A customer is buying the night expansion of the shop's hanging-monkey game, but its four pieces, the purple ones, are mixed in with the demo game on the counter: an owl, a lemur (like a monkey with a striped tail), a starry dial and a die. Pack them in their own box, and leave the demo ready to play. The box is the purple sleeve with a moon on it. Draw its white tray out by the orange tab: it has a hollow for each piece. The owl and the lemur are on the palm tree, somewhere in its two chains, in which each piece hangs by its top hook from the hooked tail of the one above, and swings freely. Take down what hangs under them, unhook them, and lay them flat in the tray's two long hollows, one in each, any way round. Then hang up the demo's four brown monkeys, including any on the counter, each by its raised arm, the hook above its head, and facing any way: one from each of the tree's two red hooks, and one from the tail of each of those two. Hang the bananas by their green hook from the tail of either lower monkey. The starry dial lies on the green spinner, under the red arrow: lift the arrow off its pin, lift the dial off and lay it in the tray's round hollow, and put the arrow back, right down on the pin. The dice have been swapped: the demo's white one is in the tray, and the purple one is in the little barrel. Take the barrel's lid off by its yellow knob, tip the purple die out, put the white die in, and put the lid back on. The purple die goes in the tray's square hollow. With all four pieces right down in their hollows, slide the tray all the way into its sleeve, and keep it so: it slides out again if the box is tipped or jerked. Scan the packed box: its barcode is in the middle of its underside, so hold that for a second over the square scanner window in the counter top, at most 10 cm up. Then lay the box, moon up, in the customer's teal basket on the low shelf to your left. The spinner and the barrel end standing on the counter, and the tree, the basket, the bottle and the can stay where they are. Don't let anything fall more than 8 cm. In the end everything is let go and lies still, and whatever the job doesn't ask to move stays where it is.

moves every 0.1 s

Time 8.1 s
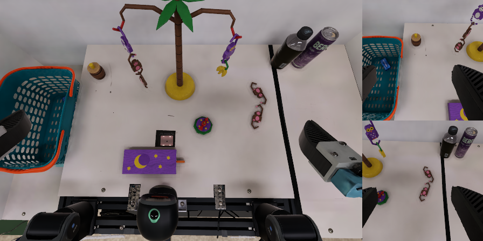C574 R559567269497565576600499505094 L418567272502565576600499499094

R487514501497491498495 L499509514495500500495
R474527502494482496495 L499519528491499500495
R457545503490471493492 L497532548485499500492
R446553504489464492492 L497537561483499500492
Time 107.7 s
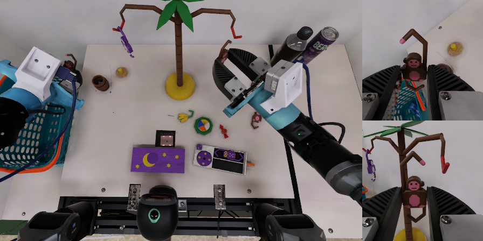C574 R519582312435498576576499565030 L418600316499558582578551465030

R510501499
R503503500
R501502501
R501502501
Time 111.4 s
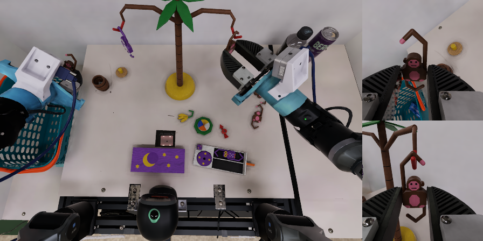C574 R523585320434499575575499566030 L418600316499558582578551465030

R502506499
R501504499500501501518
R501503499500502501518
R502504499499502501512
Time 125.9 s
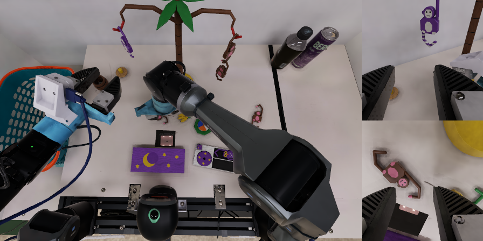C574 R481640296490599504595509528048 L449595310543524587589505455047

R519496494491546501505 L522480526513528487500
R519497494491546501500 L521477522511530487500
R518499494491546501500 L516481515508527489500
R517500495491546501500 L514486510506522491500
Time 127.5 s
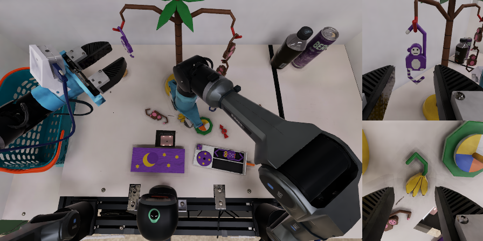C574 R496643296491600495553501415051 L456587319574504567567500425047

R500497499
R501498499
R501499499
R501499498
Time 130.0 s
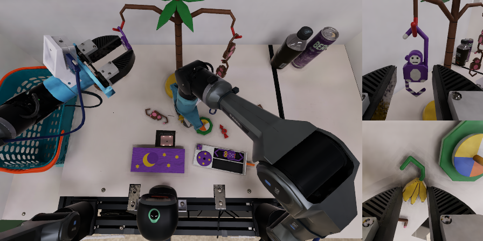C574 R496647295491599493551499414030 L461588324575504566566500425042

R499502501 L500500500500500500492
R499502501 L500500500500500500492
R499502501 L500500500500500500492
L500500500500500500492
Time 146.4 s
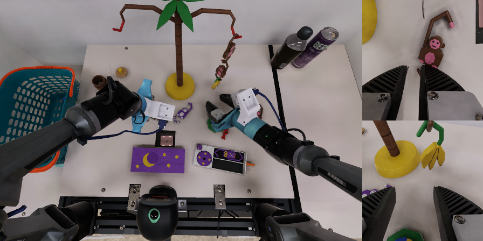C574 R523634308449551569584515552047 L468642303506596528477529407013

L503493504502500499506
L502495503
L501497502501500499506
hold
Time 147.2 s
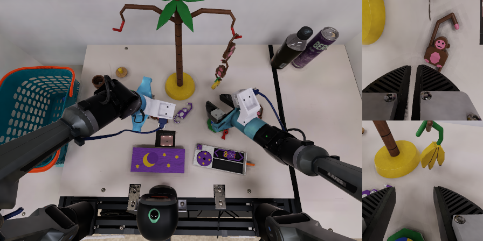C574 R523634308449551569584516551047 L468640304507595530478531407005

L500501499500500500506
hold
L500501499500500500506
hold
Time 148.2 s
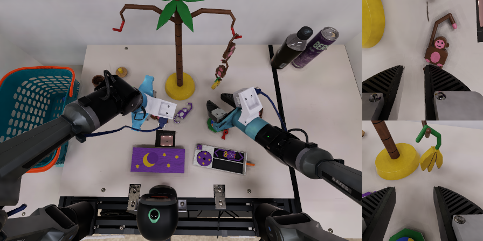C574 R524631307449551569585516550047 L469639303505597525471526408029

R502483496 L504509481478519513528
R502489498 L504512482480517511517
R502494500 L503511483483515509500
R501497502 L502507487489509506500
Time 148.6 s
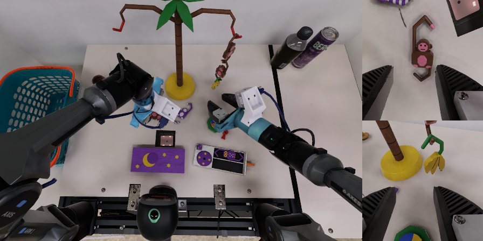C574 R524629306449551569585517551047 L470642300497600507454505412051

R501497503 L502504490493505503500
R501497503 L502502493496502501500
R501497503 L502502494497501501500
R501497502 L502502494497501501500
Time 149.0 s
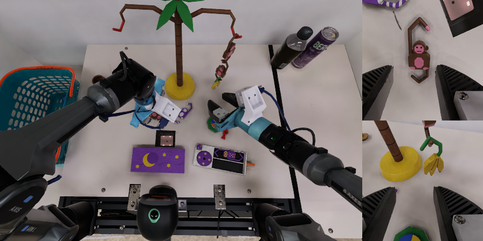C574 R524628306449551569585516551047 L470642299496600505452502412051

L501502495497501501500
L501501495
L501500497
hold
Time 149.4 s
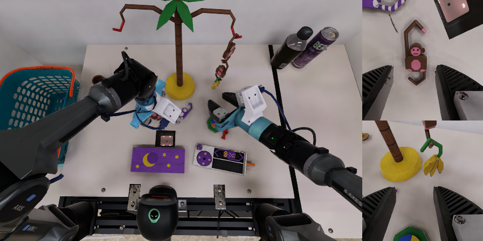C574 R524628306449551569584516551047 L470642298495600503451500413051

hold
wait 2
L500507499
L501513499499501500500
L501517499500501500495
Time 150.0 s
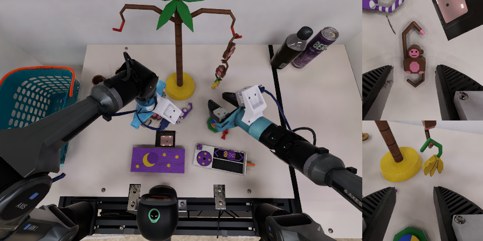C574 R524628306449551569585516551047 L470644298495600501451499413051

L500519499500501500495
L500513500501500500492
L500507501501500500492
L500504501501500500492
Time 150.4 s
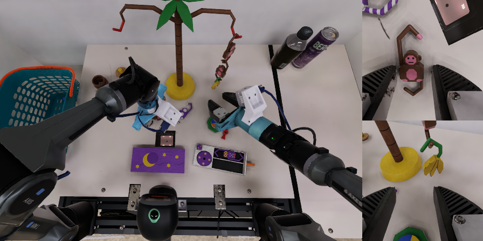C574 R524628306449551569585516551047 L470647297494600501450498413041

L500503501501500500492
L500502502501500500492
L500502502501500500492
L500502501501500500492
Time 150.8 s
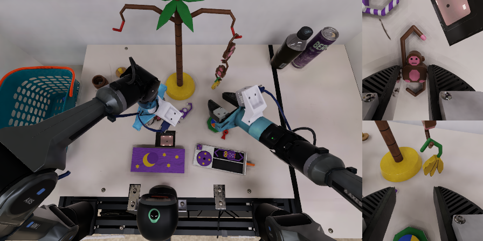C574 R524628306449551569585516551047 L470647297494600501450498413031

L499502501501500500492
L499502501501500500495
L499502500500500500495
L500501500500500500506
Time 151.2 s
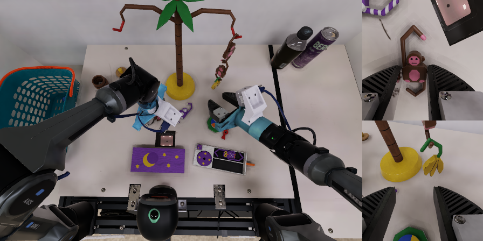C574 R524628306449551569585516551047 L470647297495600501450499413030

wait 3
R503504494496505495500 L500490502502497499500
R506508487492509491500 L501479504505495497500
R506511483486513487495 L502473514515487491500
R507512481483516485495 L504469523524479486500
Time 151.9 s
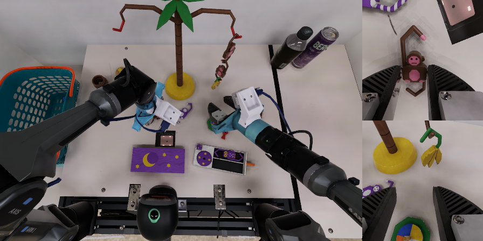C574 R525629303461562568590509543045 L470644299498600509457508410030

R506508481479516485492 L505469530529474480500
R505504480477515486492 L505469533531473476500
R502502475472512487492 L503467534530474472500
R500501471468510489493 L501464535528475469500
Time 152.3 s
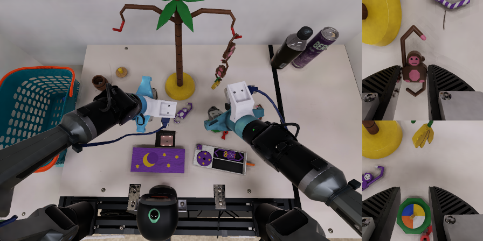C574 R527629298483581556597503525034 L471638307514590542490543411030

R500504472466507489495 L498459536525478464500
R500511474465506490500 L494455537523480461500
R500517480470503493500 L491452535520483460500
R500515486481501496500 L493459525512489470500
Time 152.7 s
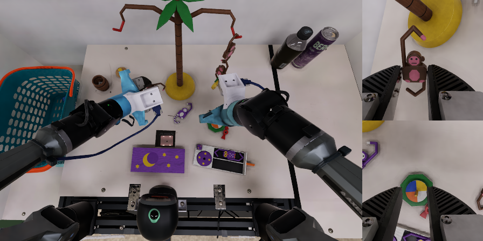C574 R527630292495596527598500518031 L469629317533568565529559424030

R500516491485501497500 L492456524510492467500
R500512494490501498500 L488449524507495462500
R499509496493500499500 L483440525505496455500
R499506495496500500500 L478431522502499452500
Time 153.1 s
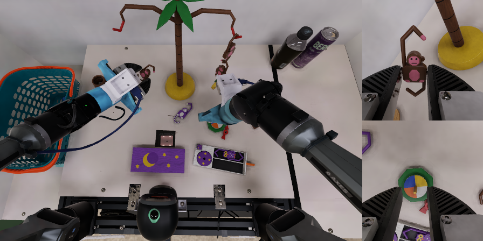C574 R527632292497598519599500517031 L464617324552547572556545430030

R499504496 L476427518500502452500
R500504497 L476421512498505455500
R500504496 L476419507497508458500
R500504497 L481431501497508467500
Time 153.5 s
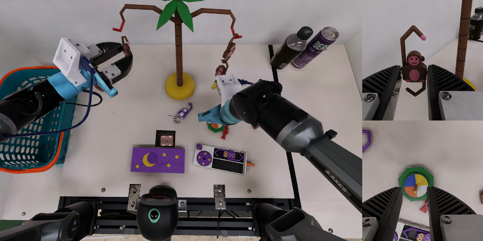C574 R527633291497598518599500517031 L457595327571518568567510427030

R500503498 L486443498498508476500
R500502499 L492464499500504487500
L495479501501502494500
L495488503
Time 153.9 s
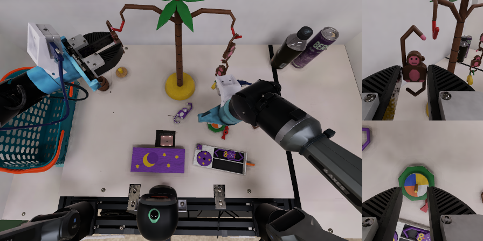C574 R527633291497598517599500517031 L456586326577508563563497422030

L495489505
L495489505503498500500
L494489506503498500500
L495491505502498500500
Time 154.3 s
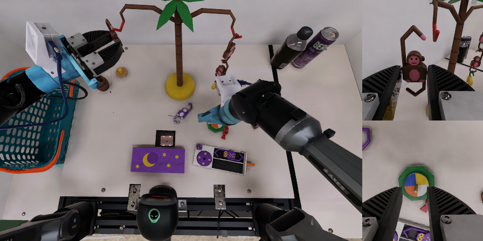C574 R527633291497598517599500517031 L455585326578507563563498422030

L496493504
L498496502
L499498501
L499498501
L499498501
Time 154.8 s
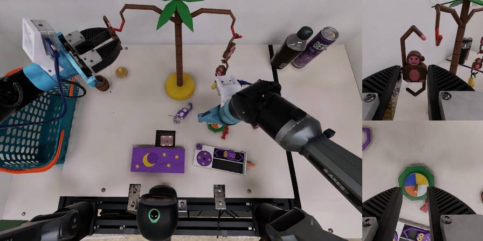C574 R527633291497598517599500517031 L455584327577507563563499423030

hold
hold
hold
hold
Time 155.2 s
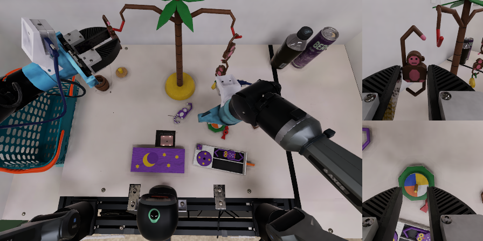C574 R527633291497598517599500517031 L455584327577507564564499423030

R500507499 L504500502
R500513499 L509499503
R500518499 L511499502
R499519501 L514500499
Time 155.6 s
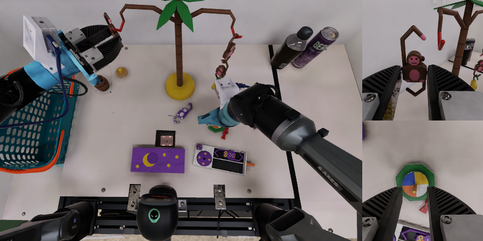C574 R527637290497599515598500517031 L456583328576507565565499424030

R499517502 L513501495
R498515502 L512502492
R498509502 L511503490
R498505503 L511505489
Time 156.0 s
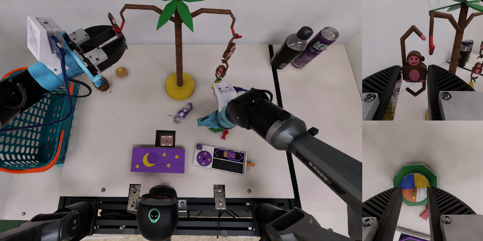C574 R527641290497599515598500518031 L459582327576506565565498424030

R499502503501500500495 L510507489
R499501502501500500495 L510508490
R499500502502500500492 L508507493
R499500502502500500492 L506506495
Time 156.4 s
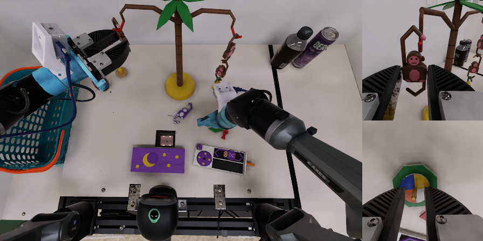C574 R527642290497599515598500517022 L461583325576506565565498424030

R499500502502500500492 L504505496
R499500501501499500492 L503505497
R500500501501499500492 L504505497
R500499500500499500494 L504504497
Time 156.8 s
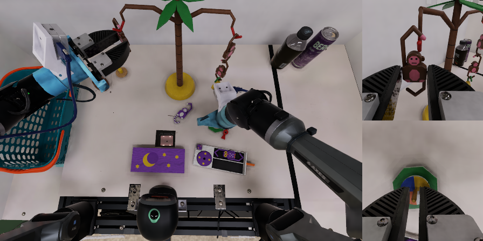C574 R527642290497599516599500517011 L461583324576506565565498424030

R496496500500500500495 L503504497
R492493499500500500495 L502503498
R484493498500500500495 L501501499
R477494498500500500495
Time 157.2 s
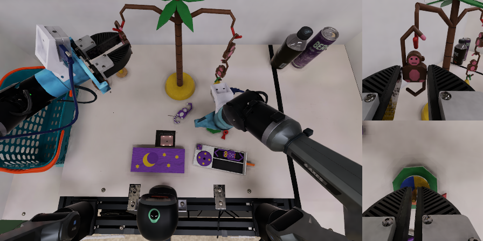C574 R524641289497599516598500518006 L461584324576507564564499424030

R473494500500500500495
R472495501500501500495
R479498501500501500506
R486501501
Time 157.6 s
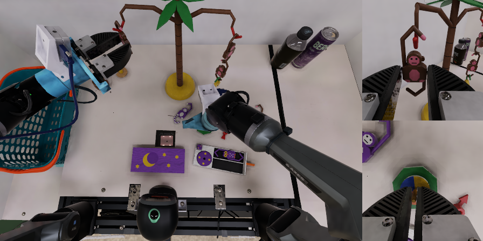C574 R516642288497599516598500518006 L461584324576507564564499423030

R493500502
R497498504
R498498504
R498498503
R498498503
R498498503
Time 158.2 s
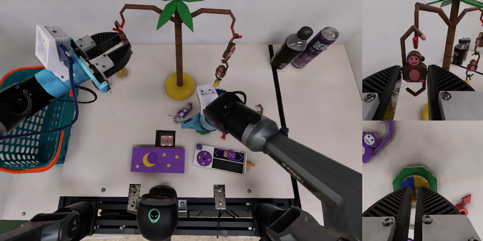C574 R515642288497599516598500517006 L461584324576507564564499423030

R498498503
R499499502
hold
hold
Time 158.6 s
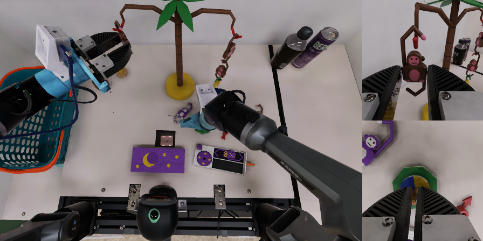C574 R515642289497599516598500517006 L461584324576507564564499423030

hold
R500499500501500500525 L500503500
R500499500500500500525 L500506499
R500499500500500500516 L500509499
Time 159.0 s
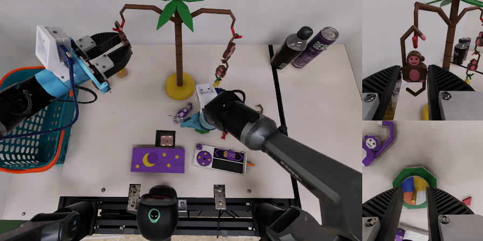C574 R515642289497599517598500517029 L461585324576507564564499423030

L501511499
R501500498 L501509500
R501500498 L501507500
R501501498 L501504499500500498518
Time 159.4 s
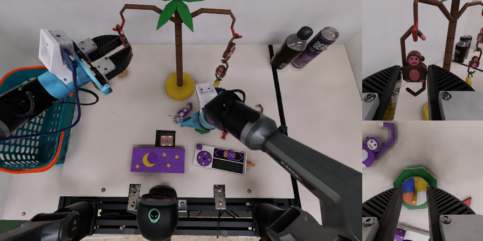C574 R515641289497599517598500517030 L461586324576507565565500424033

R501501498 L501503499500501498518
L501503499500501498512
L501503499
L500503500
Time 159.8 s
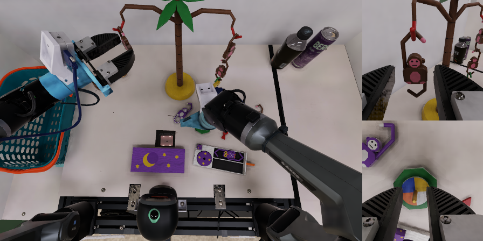C574 R515641289497599517598500517030 L462587323576506564564500423047

R501501498 L500503500
hold
R500491499
R500481499
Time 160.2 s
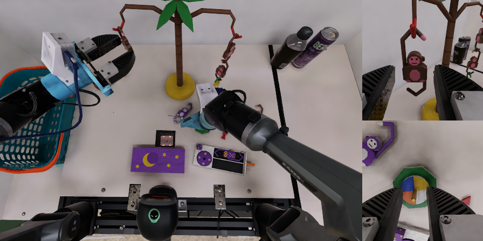C574 R515640289498599517599500517030 L462587323577506564564499423047

R499475500
R498473502
R503472495501506503500
R508471488500511505500
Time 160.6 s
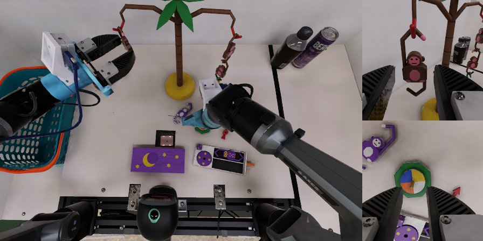C574 R516632288498598517599500515030 L462587323577506564564499423047

R526485482498523504500
R543502478495532503500
R547523483492535500505
R542533490492534499505
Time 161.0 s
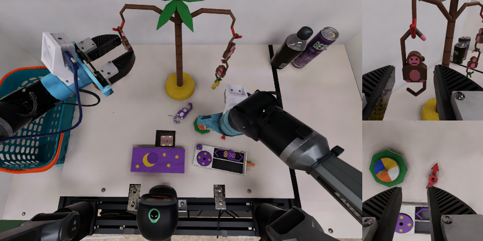C574 R529632281501599512599501483033 L462587323577506564564499423047

R527532497494527500500
R516530502497521501500
R506519505499512501500
R501511505500507501500
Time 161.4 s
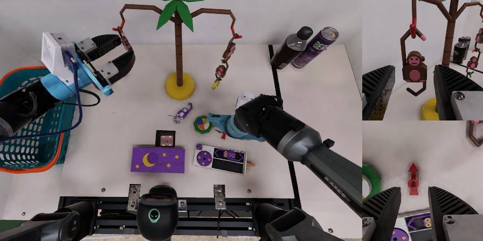C574 R535640280504600507593499463034 L462587323577506564564499423047

R499505504500503501500
R500503503
R500503503
R499503503
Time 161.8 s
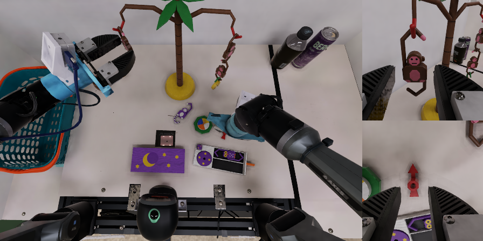C574 R535641281504600507592499462034 L462587323577506564564499423047

R499503503
R499502502
hold
hold
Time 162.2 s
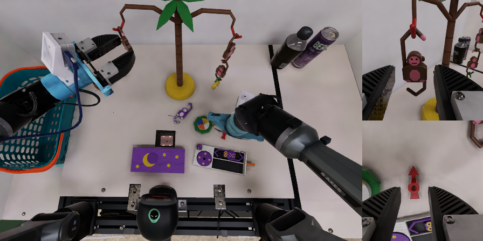C574 R535641281504600507592499461034 L462587323577506564564499423047

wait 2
R499506501 L490501493499499501500
R499512502501499500500 L481503485
R499516502 L469519482496492505500
R500517500 L464533483493486509500
